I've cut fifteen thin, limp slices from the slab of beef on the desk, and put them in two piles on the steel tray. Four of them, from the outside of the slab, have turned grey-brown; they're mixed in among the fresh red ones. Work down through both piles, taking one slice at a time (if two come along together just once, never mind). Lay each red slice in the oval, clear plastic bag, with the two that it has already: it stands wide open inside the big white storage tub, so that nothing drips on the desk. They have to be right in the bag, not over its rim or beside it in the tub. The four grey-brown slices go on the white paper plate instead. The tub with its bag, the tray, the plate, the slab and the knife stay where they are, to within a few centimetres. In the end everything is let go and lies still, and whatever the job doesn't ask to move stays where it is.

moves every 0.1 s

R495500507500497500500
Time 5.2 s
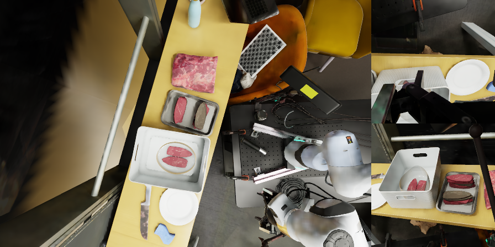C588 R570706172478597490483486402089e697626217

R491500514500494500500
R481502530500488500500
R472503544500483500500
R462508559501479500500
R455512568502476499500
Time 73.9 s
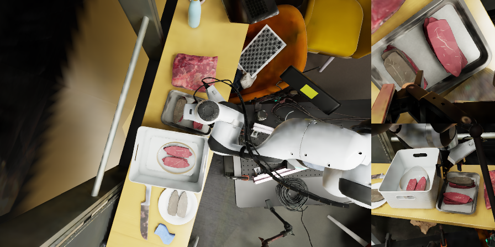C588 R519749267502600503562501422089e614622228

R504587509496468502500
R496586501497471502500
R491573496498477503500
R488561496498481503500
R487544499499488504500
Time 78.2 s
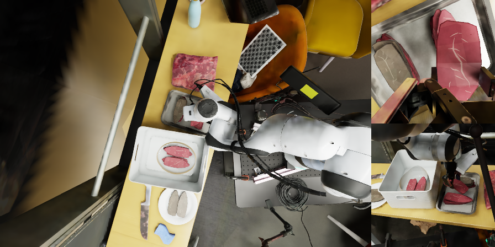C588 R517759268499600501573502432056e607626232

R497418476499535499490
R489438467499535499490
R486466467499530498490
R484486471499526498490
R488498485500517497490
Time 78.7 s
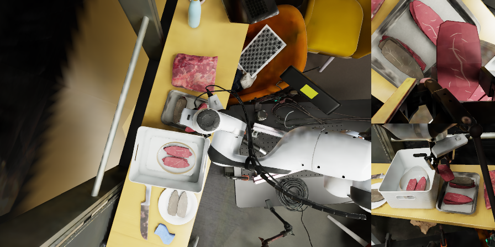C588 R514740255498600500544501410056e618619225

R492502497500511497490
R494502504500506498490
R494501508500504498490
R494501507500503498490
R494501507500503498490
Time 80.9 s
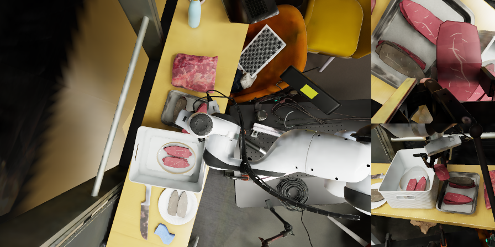C588 R510740251500600500530500405056e614621224

R467504441498519500490
R459508432496522499490
R454517428492524498490
R451525426488525498490
R452539431486524498490
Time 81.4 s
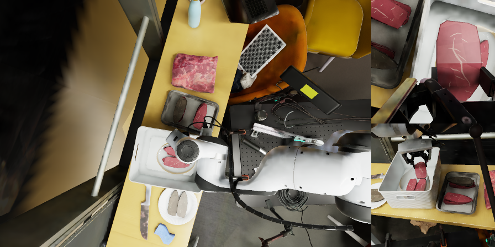C588 R498742226499600493504493400056e607625220

R453549435485523499490
R458563445488519500490
R461574453490516501490
R469576464494511501490
R474574472496507501490
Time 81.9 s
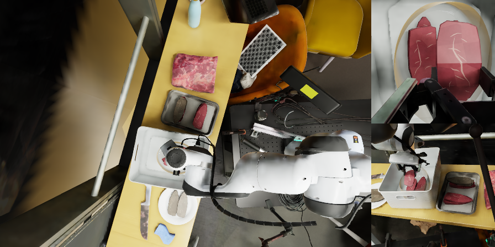C588 R488764208498598482485482403056e592637218

R479563480498505501490
R482553484498503501490
R485540488498503502490
R487530490499502502490
R489521493
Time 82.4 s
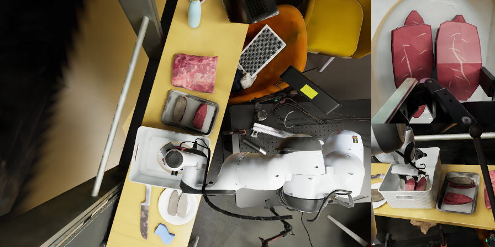C588 R485780204498598481483481403056e584647218

R490515494
R491511495
R492508495
R493508496
R493507496
R494508496
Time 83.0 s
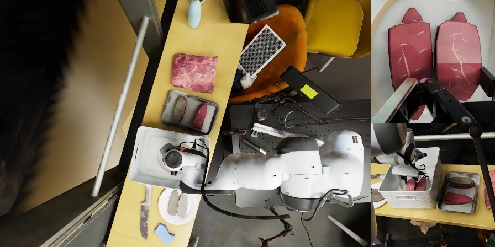C588 R485781203498598481483481403056e583649217

R494508496
R495507496
R496506498
R497503500
R499500502
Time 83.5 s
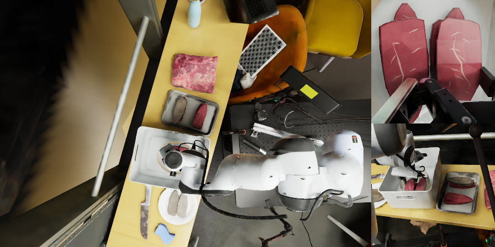C588 R483784202496598480482480404056e582650217

R500499502
R500498502
R501498501
R502499500
R502499500
R502499500
R502499500
R502499500
R502499500
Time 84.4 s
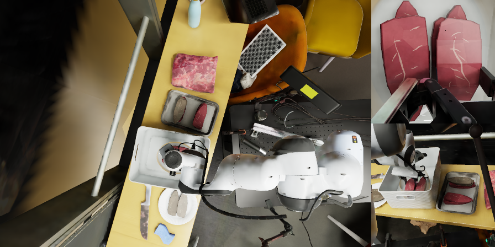C588 R483784202496598481482480404056e582650216

R502499500500500500514
R502498500500500500512
R502493501500500500512
R502488502
R503472506
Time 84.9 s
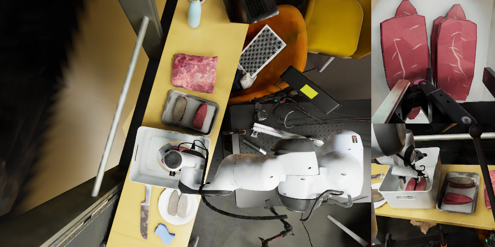C588 R482782203495598481482480404068e582649217

R505458509
R508437516500496498500
R511422521500492498500
R513417533501486498521
R514418545503480499521
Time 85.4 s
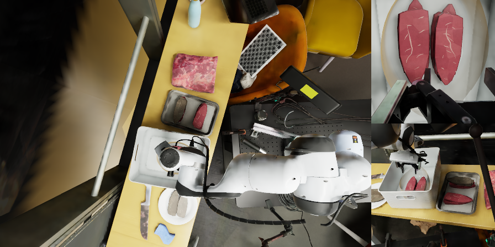C588 R482759208497598480488480403077e589640218

R515433562506475499518
R513448574507471499508
R512467583509467500500
R509481588509464500500
R508492590509462501500
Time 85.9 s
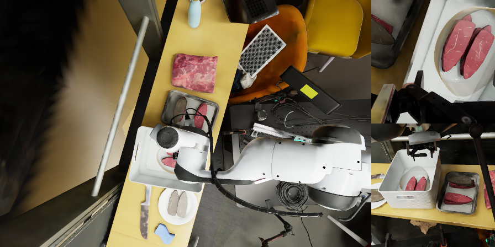C588 R485742232501599487519487403089e597633224

R507497590509461501500
R506507590508460502500
R504516589508460502500
R502536580506460503500
R498553573505461503500
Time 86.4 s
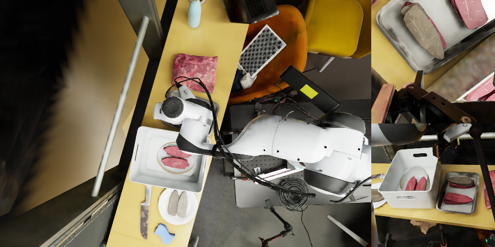C588 R490744266501600497565497424089e597635234

R495572554503463503500
R493585538502464502500
R491584520501467501500
R489578509501470501500
R488564502501475502500
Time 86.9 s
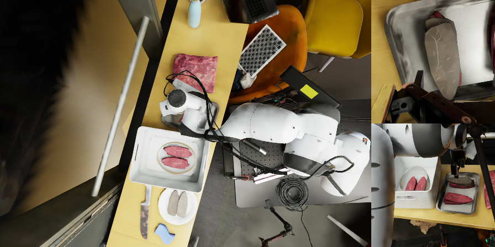C588 R492772277502600500589498455089e589647242

R487552500501479502500
R488538501500486502500
R489528502500491502500
R490519504500495502500
R491513504500496502500
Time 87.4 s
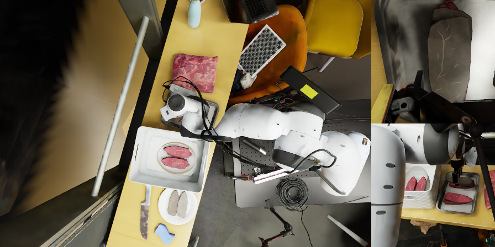C588 R491784275501600500594499466089e585654244

R492509504500497502500
R492506504500497502500
R493505505500497502500
R493505505500497502500
R493505505500497502500
R494505505500497502500
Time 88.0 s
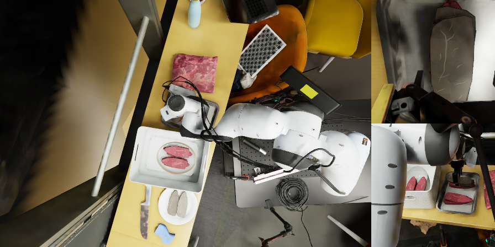C588 R490785275501600500595499467089e585655244

R495505504
R496504503
R497502501
hold
hold
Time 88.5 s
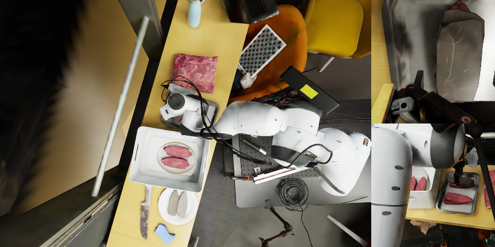C588 R489787276499600500595501469089e585657246

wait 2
R502499500
R502499500
R502499500
R502499500
R502499500
R502499500
R501500500500500499460
R501500500500500499460
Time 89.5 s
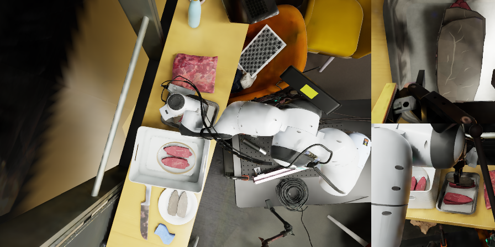C588 R488786276499600500595501469081e585657246

R501500500500500499460
R501500500500500499461
R501500500500500499471
R501499501500500499479
R501499501500500499479
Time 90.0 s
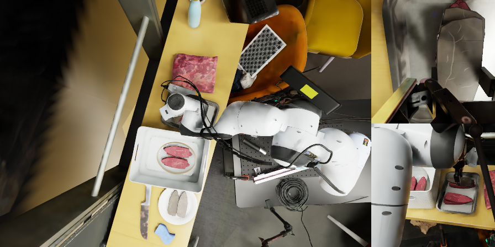C588 R489786276500600499595500469056e585657246

R500500501500500499479
R500493501
R499487500
R499471500
R499457500
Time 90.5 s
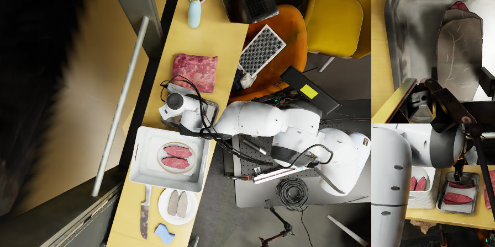C588 R488784276501600500595499469056e585655245

R500435499500501501490
R502420497
R503410493
R505408489
R506418483
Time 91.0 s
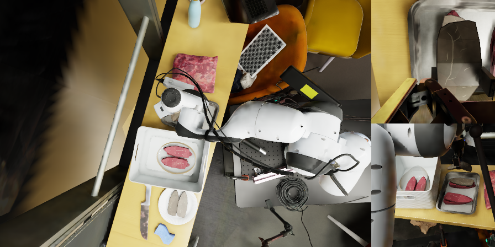C588 R487759278501600502595500469056e591645242

R506430479498502501490
R506454475497502501490
R505474472497503501490
R505490477497503501490
R505499483498503501490
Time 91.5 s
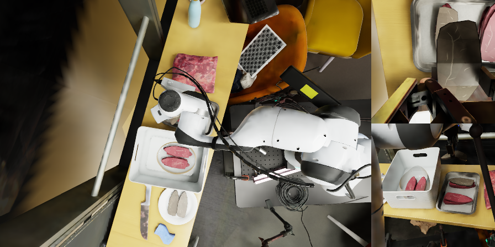C588 R487740272500600502595500470056e597637238

R505501488498503501490
R505500492498503501490
R504498493498503501490
R503498493498502501490
R503498493498502501490
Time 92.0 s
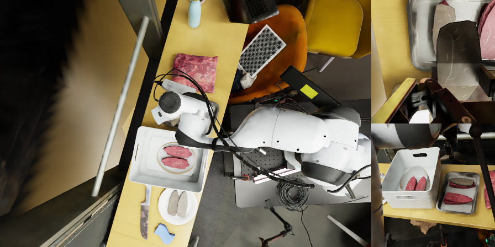C588 R488741270501600501595499468056e597636238

R502498495
R501498497
hold
hold
R499501502
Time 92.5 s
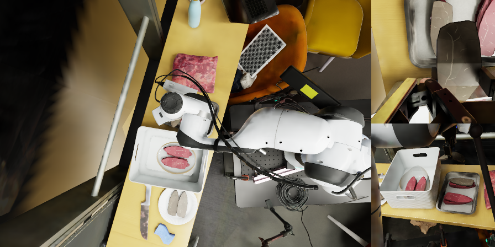C588 R489740269501600500595499467056e598635237

R499502501
hold
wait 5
R498499493
R497498484
R496496466500499500490
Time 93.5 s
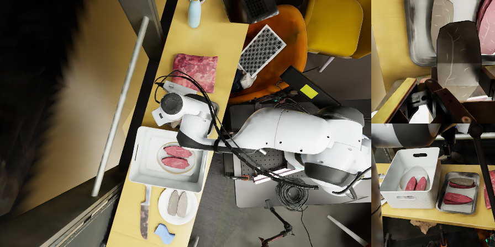C588 R488740267500600499595500468056e598635237

R496494451
R497491433501498500490
R497489422
R498487417
R499487417502498500490
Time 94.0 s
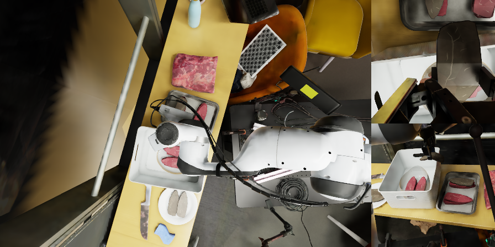C588 R484737240499600498595500470056e598633230

R500488419502498500490
R500489421503498500490
R499490423503498499490
R498490424504498499490
R497491425504498499490
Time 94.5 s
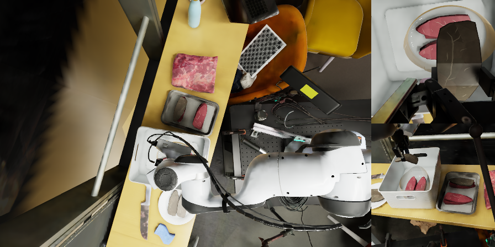C588 R483734206499600496596500474056e598631220

R495490425504498499490
R492491424504498499490
R489493424504498498490
R487497423504498498490
R484500422503498498490
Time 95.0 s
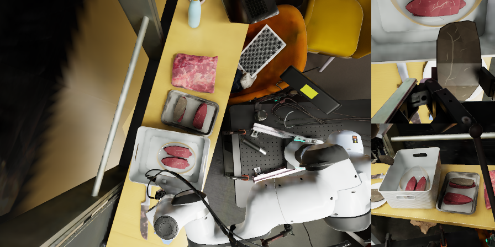C588 R483730174499600497597501478056e596634211

R482505421503498499490
R481508421503498499490
R481523426504498499490
R481537430504499499490
R482559447504499499490
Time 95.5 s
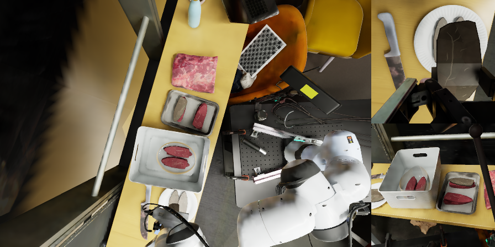C588 R481734144499600497598500482056e588644200

R483576463504500499490
R484588484504500500490
R483593497503501501490
R484585506503501502490
R486576510503500502490
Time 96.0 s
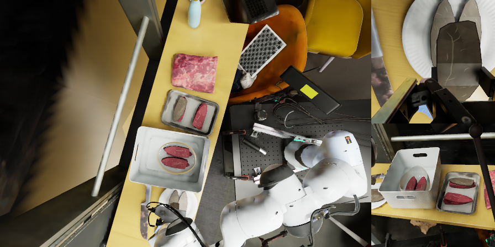C588 R480765137502600497598498482056e580660194

R488562511504500502490
R490552511504500502490
R490542510504499502490
R490536509504499502490
R491529509504499502490
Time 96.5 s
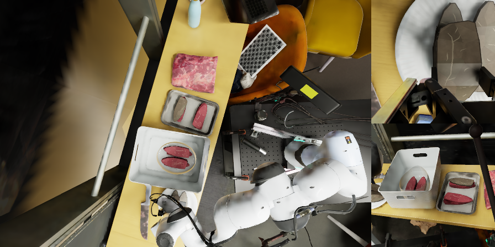C588 R480781139502600497598498481056e576668194

R491525508504499502490
R491519507504499502490
R491516506504498502490
R491512506504498503490
R492510506504498502490
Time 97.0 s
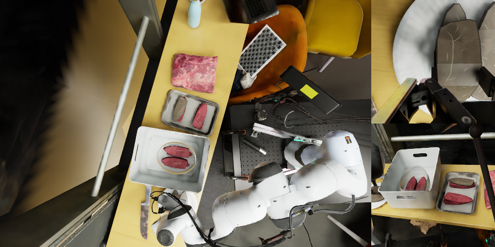C588 R479786140502600497598498481056e575671194

R492509506504498502490
R493508506504498502490
R493508506504498502490
R493508506504498502490
R494507504503499502490
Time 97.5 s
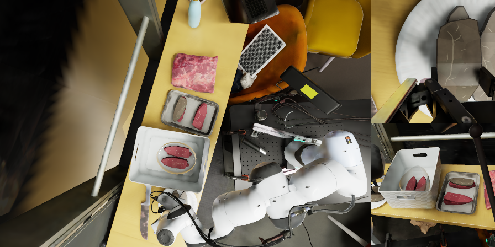C588 R479786141501600498598499481056e575671194

R495506502
R497503500
R498500499
hold
R500498500
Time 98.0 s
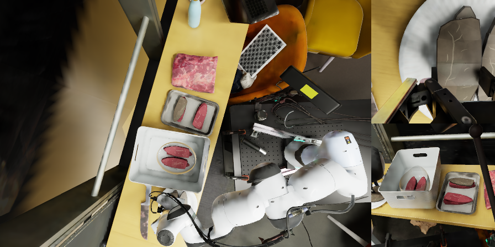C588 R477788141499600500598501482056e575673193

hold
R502499501
R502499501
R502499501
R502499501
R502499501
R502499501
R502499500500500499514
R502499501500500499512
R502493501500500499512
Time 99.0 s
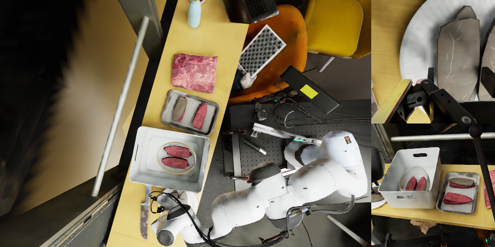C588 R477788141499600500598501482066e575673193

R502488501500500499505
R502471501500500499521
R503456501500500499521
R505435504500500499521
R509419506500500498512
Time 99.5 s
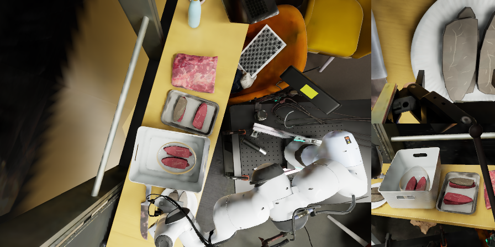C588 R475776142497600501598503482088e577667194

R515411514
R520410521499501497500
R528421538499501496500
R534433553498501496500
R539454568498501496500
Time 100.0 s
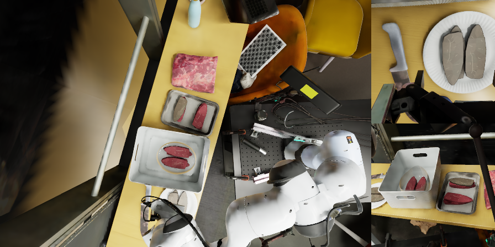C588 R476746153497600502597503478089e585649200

R543470578498500496500
R546485582498501497500
R546493581498501498500
R546497580497501499500
R545498579497501500500
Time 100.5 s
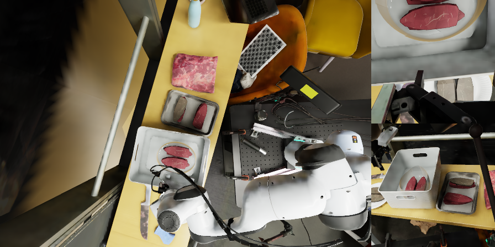C588 R487740185501600502596500473089e596633213

R543497579497502501500
R542497579498502501500
R540496578498502501500
R539496577498502501500
R536496576497502502500
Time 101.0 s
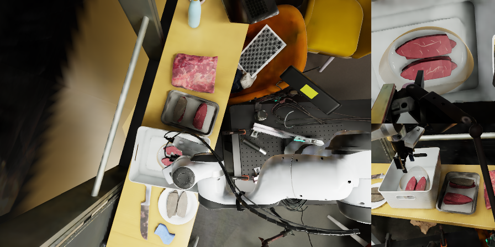C588 R498741214502600503595499468089e607625220

R535496576497502502500
R533497576497502502500
R532499575497502502500
R530508573498502503500
R528516571498502503500
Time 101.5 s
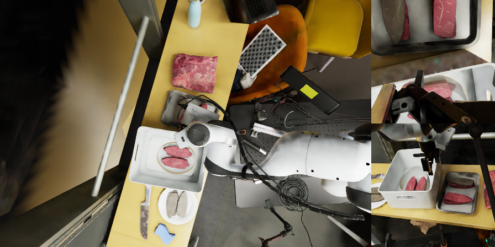C588 R512742249502600502592499461089e614621227

R524536560498501503500
R520552549497501502500
R512570532497501502500
R504584520497500502500
R498584509497500502500
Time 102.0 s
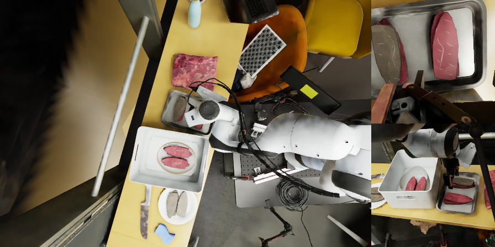C588 R520762267501600502590500457089e610625234

R495579504
R493566502
R492554502
R490539503
R489529504
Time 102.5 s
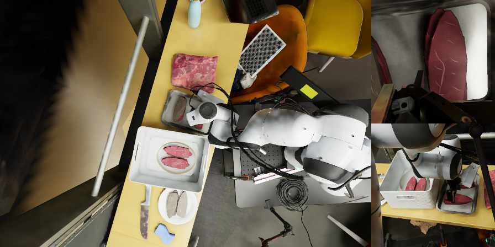C588 R522784267501600500590499456089e599635239

R489519504
R489513504
R490508504
R491505504501497501500
R491504504501497501500
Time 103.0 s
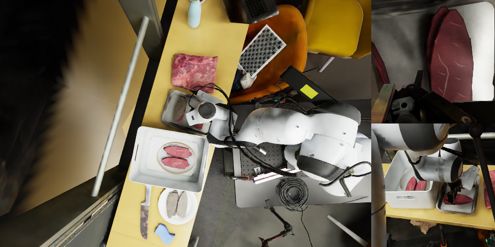C588 R521787267501600499590499456089e596638240

R492503503
R492504503
R493504502
R493504502
R495503501
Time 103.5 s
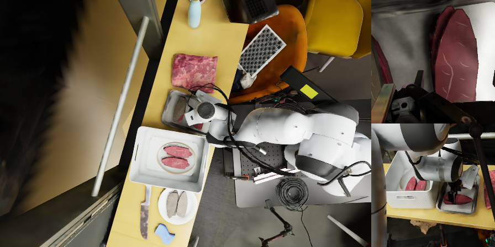C588 R519788268500600500591500458089e596639241

R497502501
hold
hold
hold
hold
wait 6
